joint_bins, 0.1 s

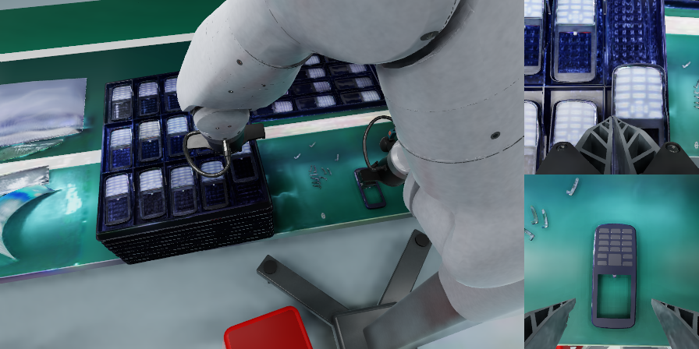R joints -5 -89 -24 -107 160 -24 -73, 264 96 57, 26 -1 -97, 0 -100 1, 65. L joints 104 62 -49 -117 -132 13 -17, 305 439 198, 31 1 -95, 2 -100 0, 1. Camera -125 440 762, 55 -9 -83, -17 -99 -1

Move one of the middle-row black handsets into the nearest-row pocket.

128 128 128 128 128 128 128 205 128 128 131 126 129 127 128 0
